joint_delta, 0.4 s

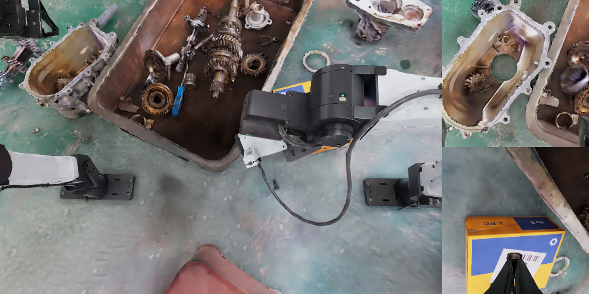R joints 84 97 93 -77 19 -33, 93 -73 187, 33 10 -94, 85 40 34, 5. L joints 12 77 97 -85 5 11, 270 441 295, 43 -1 -90, -1 -100 0, 98. Camera -114 6 705, 31 8 -95, 3 -100 -8

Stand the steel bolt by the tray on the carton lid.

R463497436510572294495
